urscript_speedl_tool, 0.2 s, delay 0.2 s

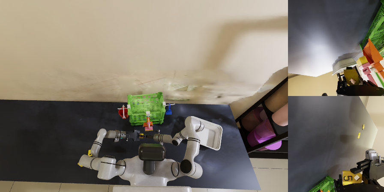R -26 1253 411, -79 55 27, -61 -77 -20, 61. L -41 1249 411, 91 41 9, 5 -31 95, 37. Camera 1422, -1 84 54, 100 1 0

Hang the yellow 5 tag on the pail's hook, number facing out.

speedl(in_tool([-0.002, 0.003, -0.063, 0.00, 0.00, 0.00]), a=5) # right
rq_move(0) # right
speedl(in_tool([0.000, 0.000, 0.000, 0.00, 0.00, 0.00]), a=5) # left
rq_move(255) # left
